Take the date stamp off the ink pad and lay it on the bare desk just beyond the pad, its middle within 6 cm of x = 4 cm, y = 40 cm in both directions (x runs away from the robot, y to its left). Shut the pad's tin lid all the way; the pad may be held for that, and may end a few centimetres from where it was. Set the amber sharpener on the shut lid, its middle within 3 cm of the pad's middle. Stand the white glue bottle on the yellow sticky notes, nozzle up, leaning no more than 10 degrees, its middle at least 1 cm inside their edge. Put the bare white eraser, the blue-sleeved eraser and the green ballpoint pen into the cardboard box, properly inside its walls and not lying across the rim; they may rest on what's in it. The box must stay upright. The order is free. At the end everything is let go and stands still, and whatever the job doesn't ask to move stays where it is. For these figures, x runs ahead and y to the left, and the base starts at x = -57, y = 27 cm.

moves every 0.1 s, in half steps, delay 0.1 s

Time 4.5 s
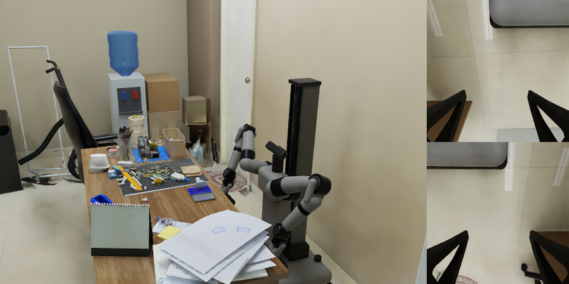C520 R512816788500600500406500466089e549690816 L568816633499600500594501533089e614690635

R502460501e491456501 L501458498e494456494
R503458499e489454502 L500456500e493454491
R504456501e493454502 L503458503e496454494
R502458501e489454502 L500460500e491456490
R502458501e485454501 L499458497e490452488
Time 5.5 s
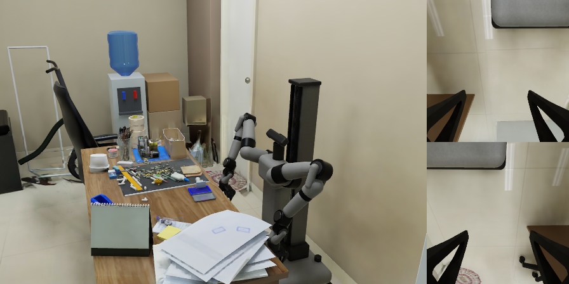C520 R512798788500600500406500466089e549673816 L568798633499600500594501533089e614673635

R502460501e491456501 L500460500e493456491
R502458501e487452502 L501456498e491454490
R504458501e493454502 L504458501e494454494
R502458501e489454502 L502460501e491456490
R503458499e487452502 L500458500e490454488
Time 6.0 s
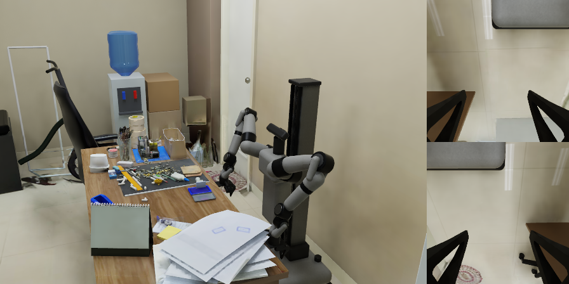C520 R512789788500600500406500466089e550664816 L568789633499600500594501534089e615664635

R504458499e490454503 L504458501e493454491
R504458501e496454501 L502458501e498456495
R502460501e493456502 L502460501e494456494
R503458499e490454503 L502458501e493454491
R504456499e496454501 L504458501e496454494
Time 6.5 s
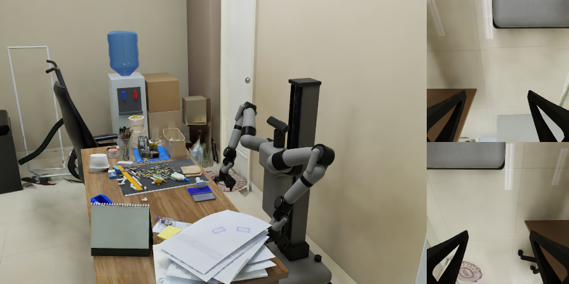C520 R512781789500600500406500466089e549655816 L568781633499600500594501533089e614656635

R503460499e491456501 L501458498e493456491
R503458499e487454502 L499456497e491454490
R506458500e493454502 L505458504e494454494
R503460499e489456502 L502460501e493456491
R504458499e485452501 L500458500e490454488
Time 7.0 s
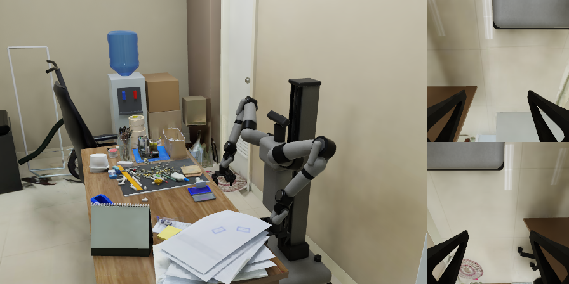C520 R512772788500600500406500466089e550647816 L568772633499600500594501534089e615647635

R504458501e491452501 L504458501e493454491
R500460500e485454501 L502460501e491454488
R504458499e484452503 L501456498e488452487
R506458500e489452502 L504458501e491452490
R502456501e493454502 L504458501e496456494
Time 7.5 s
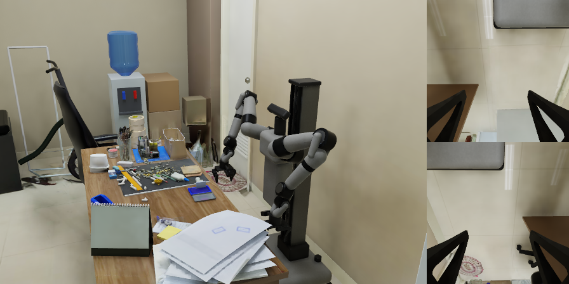C520 R513762788500600500406500466089e549637816 L568762633499600500594501533089e615637635

R500460500e491456501 L502460501e493456491
R502458501e487454502 L500458500e491454490
R506458502e493454502 L502458501e495454492
R502460501e489454502 L501460498e491456490
R503458499e487452502 L501458498e490452488
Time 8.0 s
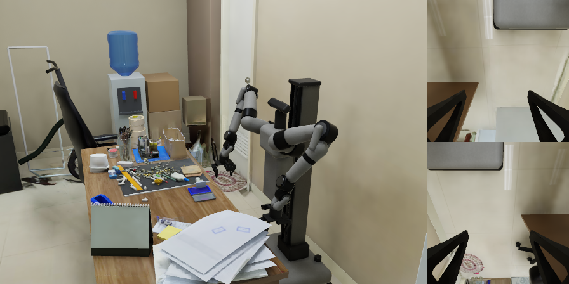C520 R512754788499600500406500466089e550629816 L568754633499600500594501534089e615630635

R506458500e491452501 L506458502e493454491
R504456501e497454501 L504458501e498456495
R502460501e493456502 L501460498e494458494
R504458499e490454503 L501458498e493454491
R506458500e495454502 L506458502e496456494
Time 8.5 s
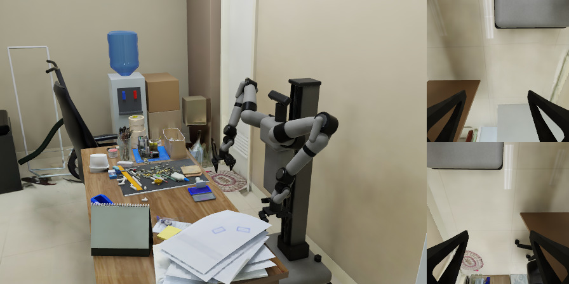C520 R512745788500600500406500466089e549620816 L568745633498600500594502533089e614621635

R500460500e490456503 L502460501e495456492
R503458499e487454502 L498456499e491454490
R509470499e493466502 L504470501e494466494
R502486501e489480502 L501486498e491482490
R502496501e480488501 L500496500e486490485
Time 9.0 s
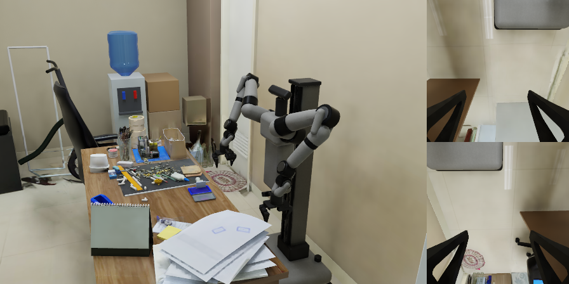C520 R512738788499600500406499466089e550613816 L568738633498600500594502534089e615613636

R508498501e489490500 L507496505e493492491
R506498500e497496501 L506498502e499496497
R504500499e499498502 L504500501e499500497
hold
hold
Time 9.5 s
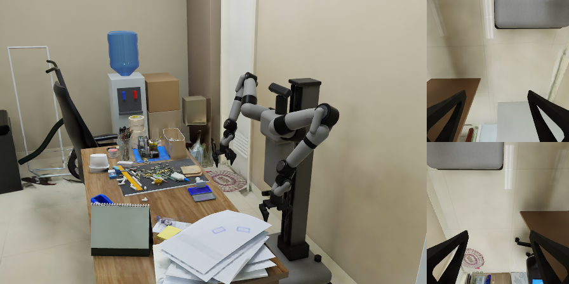C520 R513737789500600500406500466089e549612816 L568737633499600499594501533089e614612635

hold
hold
R500484500e500484500 L500486500e498484499
R500470500e500470500 L500470500e500470500
R496460501e494458500 L499460497e495460496
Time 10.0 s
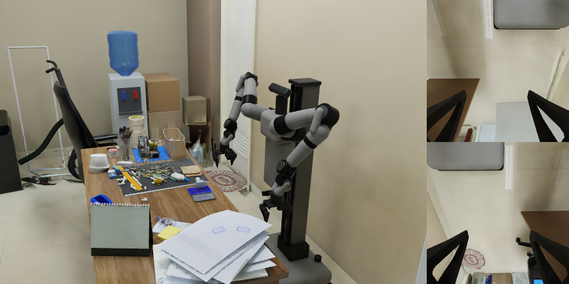C520 R513736788500600500406501467089e549611816 L568737633499600500594500534089e614611635

R497456501e491452501 L499456497e494452494
R502456501e496452501 L500456500e497454497
R500458500e491454501 L499456497e494454494
R500456500e489452500 L497454497e492452493
R502454501e494452500 L502454501e495452496
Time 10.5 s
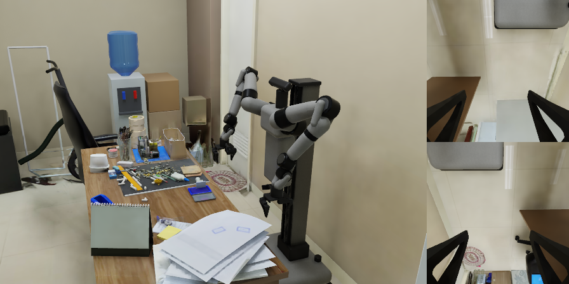C520 R513727788500600500406501467089e549602816 L568727633499600500594501534089e614602635

R497456501e489452500 L498456499e494454494
R498456499e487450502 L499454497e491450490
R502456501e491452501 L500454500e494452494
R502454501e498452499 L502456501e499454497
R497456501e494454500 L499456497e496456494
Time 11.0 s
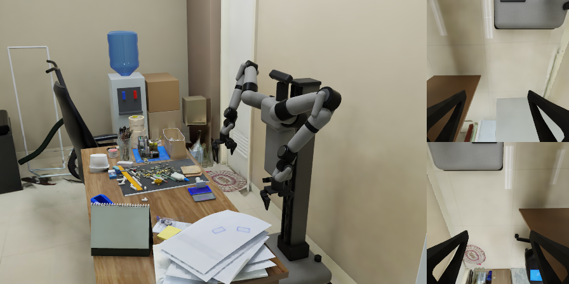C520 R513719788500600500406500467089e549594816 L568719633499600500594501534089e614594635

R498456499e491452501 L497454497e494452494
R502456501e496452501 L502456501e497454497
R499456502e492452499 L498456499e494454494
R499454502e489450500 L498454499e494452494
R500454500e494452500 L500454500e496452494
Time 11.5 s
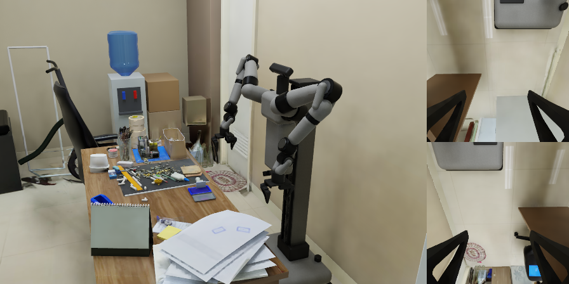C520 R513711788500600500406500467089e549585816 L568711633499600500594501534089e614586635

R498458499e489454500 L499456497e492454493
R499456502e487450502 L497454497e491452490
R502454501e494450500 L500456500e494452494
R497456501e489452500 L498456499e491454490
R497454501e485450501 L497454497e491450490
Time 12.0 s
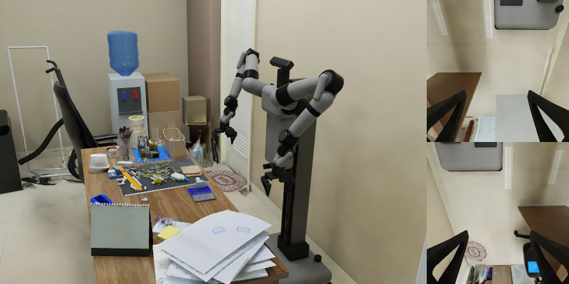C520 R513702788500600500406500467089e550577816 L568702633499600500594501534089e615577635

R502456501e491450501 L500456500e492452493
R499456502e487452502 L498456499e489452490
R499456502e485448501 L498454499e490450488
R502456501e489450502 L498454499e491450490
R502454501e496452501 L500456500e496452494
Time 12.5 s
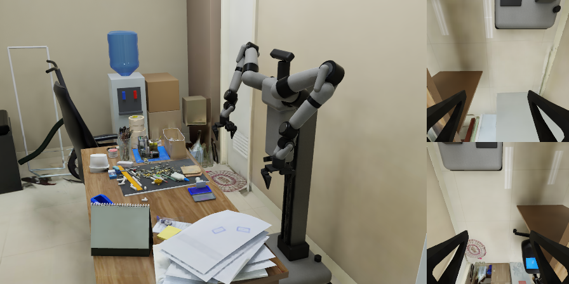C520 R513693788500600500406500466089e549568816 L568693633499600500594501534089e615568635

R497456501e491452501 L499456497e492454493
R497454501e487450502 L499454497e491450490
R502456501e493452502 L502456501e494452494
R497456501e489452502 L499456497e491452490
R499456502e487450502 L497454497e489450490
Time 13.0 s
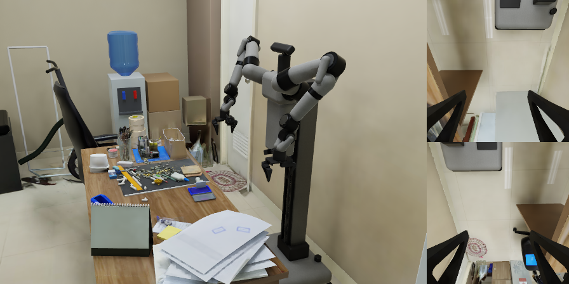C520 R512684788500600500406500466089e550559816 L568683633499600500594501534089e615559635

R502456501e491450501 L502454501e494452494
R497456501e487452502 L498456499e491452490
R499454502e485448501 L498454499e490450488
R502460501e489454500 L500460500e491456490
R502474501e494470500 L500474500e496472494
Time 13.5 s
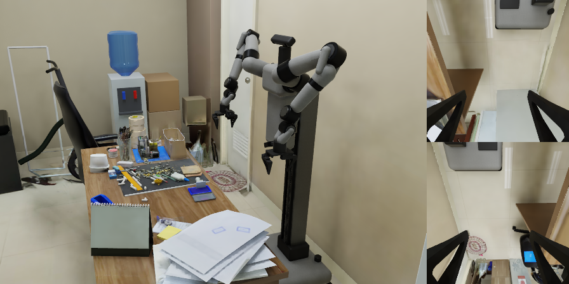C520 R513676788500600500406500466089e549551816 L568676633499600500594501534089e615551635

R500488500e493484502 L499488497e494486494
R502494501e489490500 L499494497e492490493
R501496503e489490500 L500496500e493492491
R499496502e489492500 L500496500e493492491
Re487492502 L499496497e492492493
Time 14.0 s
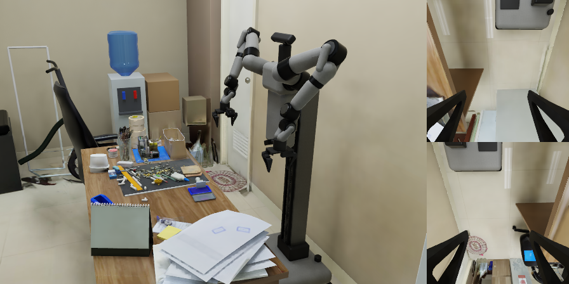C520 R513674788500600500406500467089e550549816 L568674633499600500594501534089e615549635

Re489492502 L500496500e493492491
Re487492502 Le493492491
Re487492502 Le493492491
Re487492502 Le491494490
Re487492502 Le491494490
B505499500
B509498500
B514497500
B517496500
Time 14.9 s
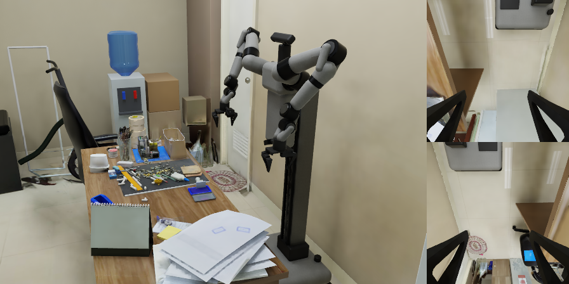C520 R512674788500600500406500467089e549549816 L567674633499600500594501534089e614549635

B519495499
B519495500
B519495500
B519495500
B518495500
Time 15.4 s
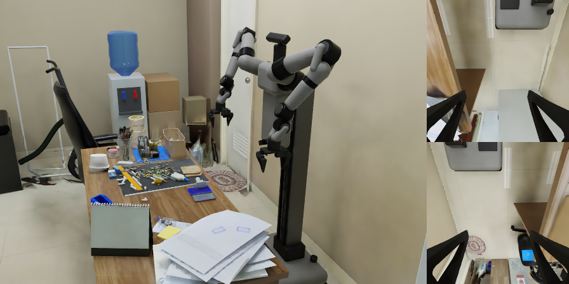C520 R506674787500600500406500467089e543549815 L561674632499600500594501534089e608549634

B518495500
B518495500
B519495500
B519494500
B519494500
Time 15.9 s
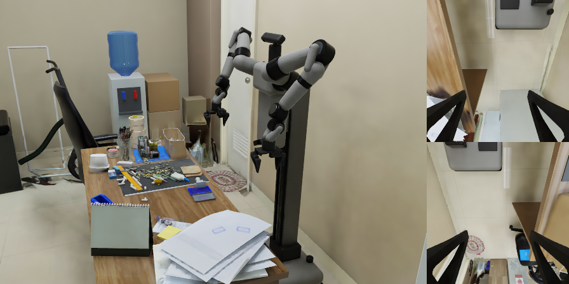C520 R500674786500600500406500467089e537549814 L555674631499600500594501534089e602549633

B519494500
B519495500
B518495500
B518495500
B518495500
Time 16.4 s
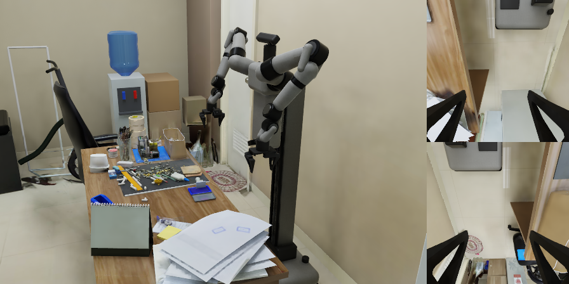C520 R493674786500600500406500467089e530549813 L549674630499600500594501534089e595549633

B519495500
B519495500
B519495500
B519495500
B518495500
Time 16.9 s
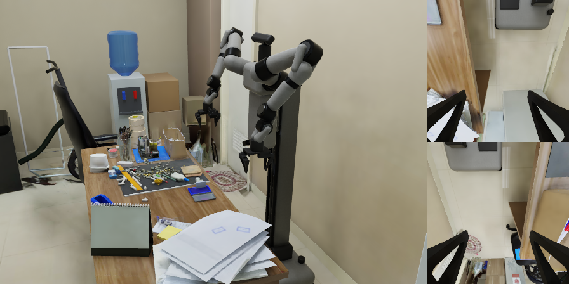C520 R488674785500600500406500466089e525549812 L543674630499600500594501534089e590549632

B518494500
B518494500
B519494500
B519495500
B514496500
